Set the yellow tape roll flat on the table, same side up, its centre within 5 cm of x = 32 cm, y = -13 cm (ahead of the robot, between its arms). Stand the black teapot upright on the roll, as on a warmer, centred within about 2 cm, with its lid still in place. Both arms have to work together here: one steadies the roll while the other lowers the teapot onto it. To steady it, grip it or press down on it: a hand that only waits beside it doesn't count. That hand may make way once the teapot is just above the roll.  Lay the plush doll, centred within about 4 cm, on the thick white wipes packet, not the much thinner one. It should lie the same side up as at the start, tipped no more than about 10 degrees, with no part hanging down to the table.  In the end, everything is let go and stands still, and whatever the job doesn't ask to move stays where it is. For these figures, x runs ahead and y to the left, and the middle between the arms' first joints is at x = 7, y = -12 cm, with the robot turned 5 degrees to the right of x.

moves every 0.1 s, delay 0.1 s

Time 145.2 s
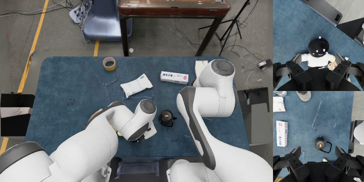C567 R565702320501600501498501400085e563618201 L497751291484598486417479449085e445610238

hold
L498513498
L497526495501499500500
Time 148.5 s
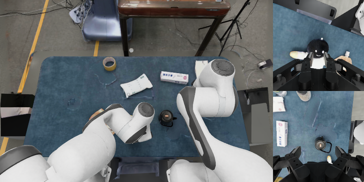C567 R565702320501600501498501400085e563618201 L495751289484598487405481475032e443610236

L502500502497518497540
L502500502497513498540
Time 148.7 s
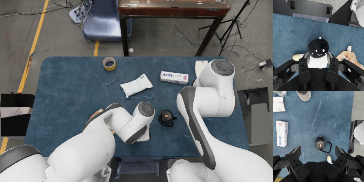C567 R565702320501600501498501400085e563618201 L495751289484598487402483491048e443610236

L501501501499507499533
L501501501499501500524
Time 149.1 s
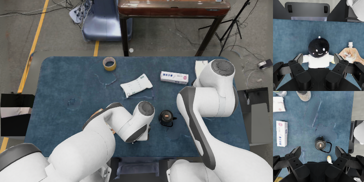C567 R565702320501600501498501400085e563618201 L495751290484598486401484500085e443610237

hold
hold
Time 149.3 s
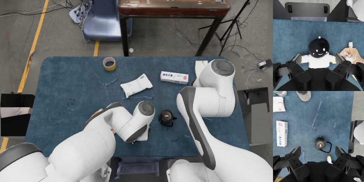C567 R565702320501600501498501400085e563618201 L496751290484598487401484500085e443610237

hold
L498510499500498500500
L496519498501497501500
L495529496
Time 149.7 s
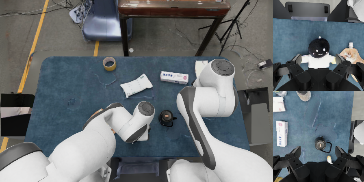C567 R565702320501600501498501400085e563618201 L495754289484598486401484498085e445610240

L496531496
L496530497
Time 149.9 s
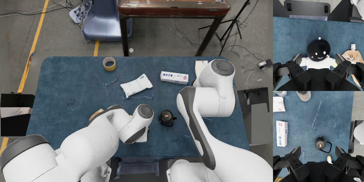C567 R565702320501600501498501400085e563618201 L494761288484598487401483497085e448610245

L495530497
L496526497
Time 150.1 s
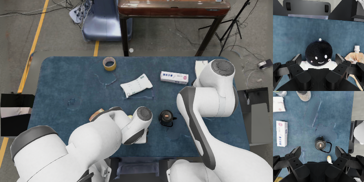C567 R565702320501600501498501400085e563618201 L493765288484598487401483497085e451611249

L497523497
L498512499500499500460
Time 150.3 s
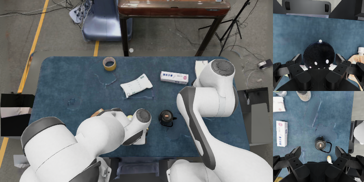C567 R565702320501600501498501400085e563618201 L492771287484598487401483497085e455612255

L499505501500499500460
L500500501500500500460
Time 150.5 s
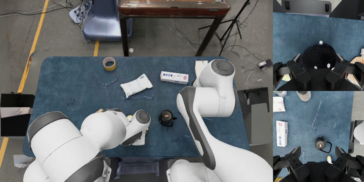C567 R565702320501600501498501400085e563618201 L492773287484598487401483497077e456613257

L500500500500500500460
L499502500500500500460
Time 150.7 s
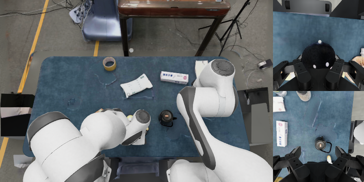C567 R565702320501600501498501400085e563618201 L492773287484598487401483497063e456613257

L499502499500500500460
L499493499500500500460
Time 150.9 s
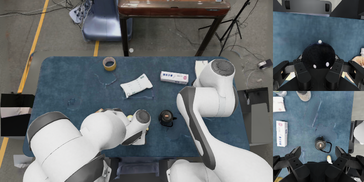C567 R565702320501600501498501400085e563618201 L492773287484598487401483497063e456613257

L499484499500500500460
L499473499
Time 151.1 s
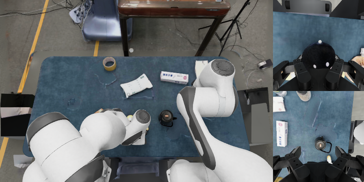C567 R565702320501600501498501400085e563618201 L492771287484598487401483497063e455612255

L499467499
L500472498
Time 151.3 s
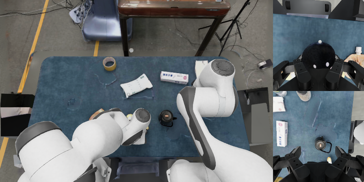C567 R565702320501600501498501400085e563618201 L492764287484598487401483497063e449610246

L500478498
L500491498
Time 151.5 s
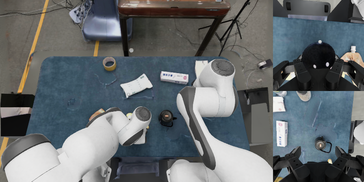C567 R565702320501600501498501400085e563618201 L492759287484598487401483497063e446610241

L500497499
hold
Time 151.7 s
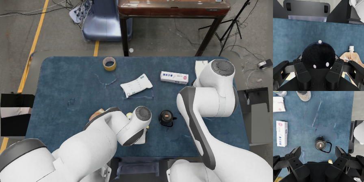C567 R565702320501600501498501400085e563618201 L492758287484598487401483497063e445610240

hold
L502500512501492499490
L505500524502484499490
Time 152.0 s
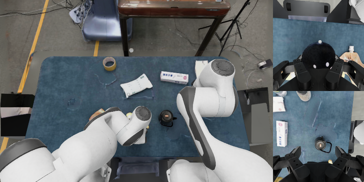C567 R565702320501600501498501400085e563618201 L492758288485598487402484492063e446610241

L508500542503477499490
L509501549504472499490
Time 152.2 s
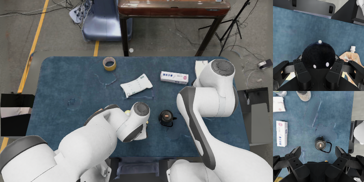C567 R565702320501600501498501400085e563618201 L493758296488598487404485475063e447610245

L510500553504470499490
L509501551503469499490
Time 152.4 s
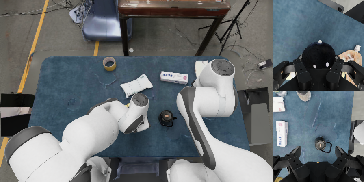C567 R565702320501600501498501400085e563618201 L495758304491599487410487458063e449611250

L511500551502469499490
L511500553502469498490
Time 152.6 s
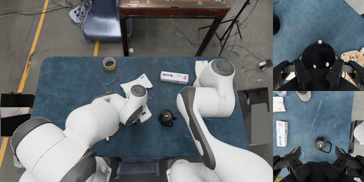C567 R565702320501600501498501400085e563618201 L497758318496599488426489434063e451612258

L510500552501469498490
L511500551500469498490
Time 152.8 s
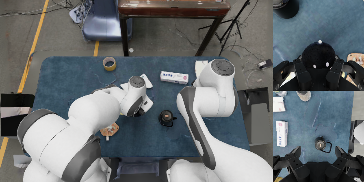C567 R565702320501600501498501400085e563618201 L498758326499599489439490421063e452614263

L512500551499469498490
L512500552499470498490
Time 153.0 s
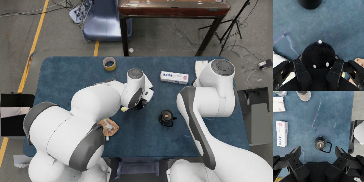C567 R565702320501600501498501400085e563618201 L501758339504599489464492407063e454617271

L511499552498469498490
L511499551497469498490
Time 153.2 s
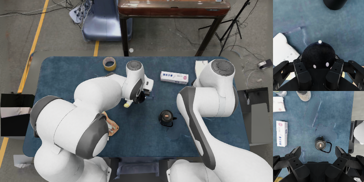C567 R565702320501600501498501400085e563618201 L503758350508599490487491401063e455620277

L511499551497469498490
L511500552496470498490
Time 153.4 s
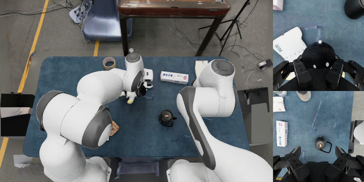C567 R565702320501600501498501400085e563618201 L504758361512599491510489401063e457624283

L511503548496471497490
L511506546496473497490
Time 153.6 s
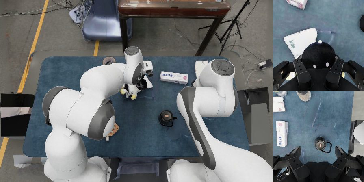C567 R565702320501600501498501400085e563618201 L506758371516598491531486406063e458628289

L506516526497485498490
L503525509498496500490
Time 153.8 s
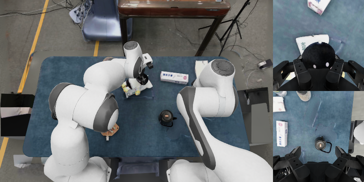C567 R565702320501600501498501400085e563618201 L507760377518598492542485410063e459631292

L502522499
L502514501
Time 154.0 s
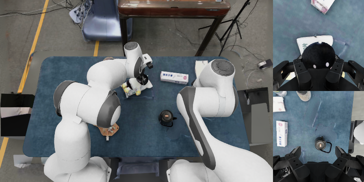C567 R565702320501600501498501400085e563618201 L507767378518598491543484411063e460635296

L502503501
hold
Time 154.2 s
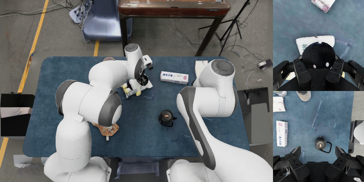C567 R565702320501600501498501400085e563618201 L507767378518598491543484411063e461635296

hold
hold
L501501501500500499522
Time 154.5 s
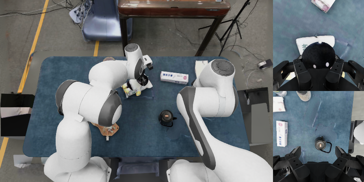C567 R565702320501600501498501400085e563618201 L507767378518598491543484411063e461635296

L501500500500500499522
L501500500500500499522
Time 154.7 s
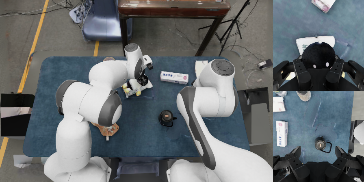C567 R565702320501600501498501400085e563618201 L508768378519598491543483411069e461636297

L500499500500500500516
L497486501500500500507
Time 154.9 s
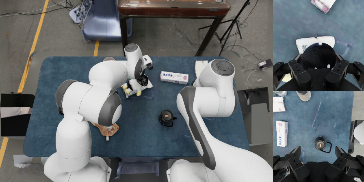C567 R565702320501600501498501400085e563618201 L508768378519598491543483411081e461636297

L494474502
L492454502
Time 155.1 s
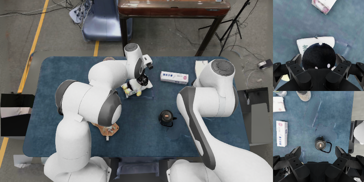C567 R565702320501600501498501400085e563618201 L508765379519598491543483411085e460634296

L492445500
L474462508503511502493
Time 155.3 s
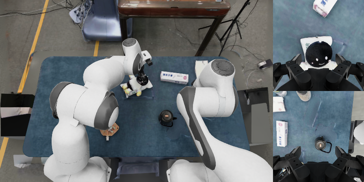C567 R565702320501600501498501400085e563618201 L506755380519598491543483411085e458630292

L455483517505521503493
L440507524506524503488
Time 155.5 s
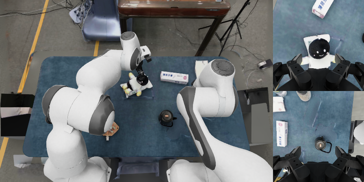C567 R565702320501600501498501400085e563618201 L497747383516598493529488405077e454627289

L442509524505526503493
L447508524506527504488
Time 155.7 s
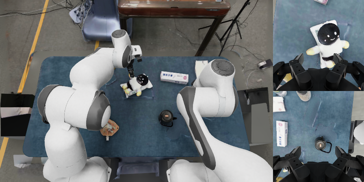C567 R565702320501600501498501400085e563618201 L487749387514599493516491402072e452628291

L446508524505527504493
L444510525504526504487
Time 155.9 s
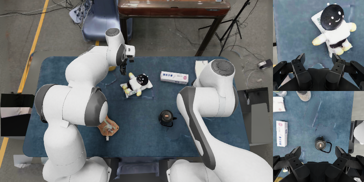C567 R565702320501600501498501400085e563618201 L476750392510599495495496400065e449629293

L444509525504526504492
L447508524504526504488
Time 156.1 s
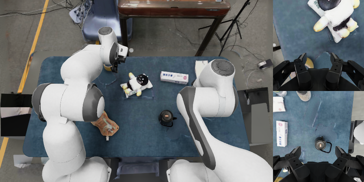C567 R565702320501600501498501400085e563618201 L461753398505600497471499404055e445632297

L450508522503524504493
L461506517502519503493
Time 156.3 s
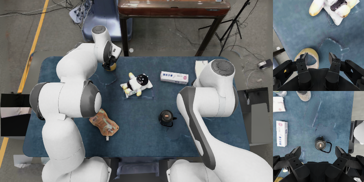C567 R565702320501600501498501400085e563618201 L453754401503600499458500409050e443633299

L471505515501514502500
L488501507500507501500
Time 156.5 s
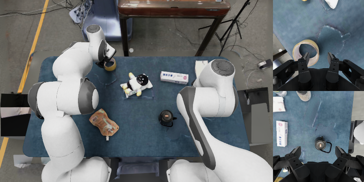C567 R565702320501600501498501400085e563618201 L444756405501600500445500417045e440636301

L497500502
L502499499
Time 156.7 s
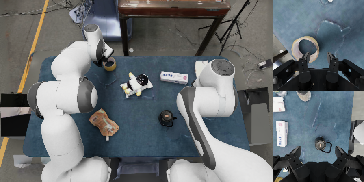C567 R565702320501600501498501400085e563618201 L443756406500600500444500417045e439636302

hold
L498499499
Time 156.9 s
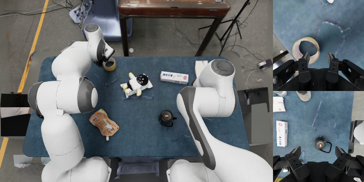C567 R565702320501600501498501400085e563618201 L443756406501600500444500417045e439636302

hold
hold
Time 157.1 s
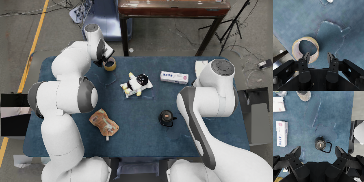C567 R565702320501600501498501400085e563618201 L443756406500600500444500417045e439636301

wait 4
L501510501500500500491
L501520502500500500491
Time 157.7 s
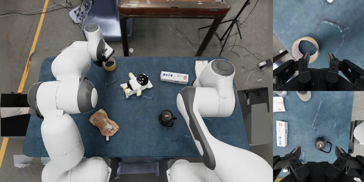C567 R565702320501600501498501400085e563618201 L443756406500600499444500417044e439637302

L501532503501500500488
L500536504501500500494
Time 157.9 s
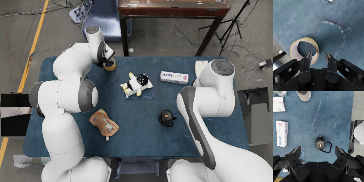C567 R565702320501600501498501400085e563618201 L443761406500600499444499417035e439638303

L500530503501500500494
L500524503
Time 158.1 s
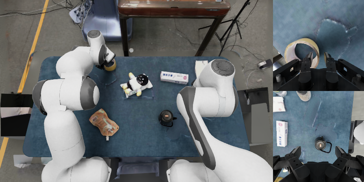C567 R565702320501600501498501400085e563618201 L443770406500600500444500417030e439642306

L499511502500500500470
L499504502500500500472
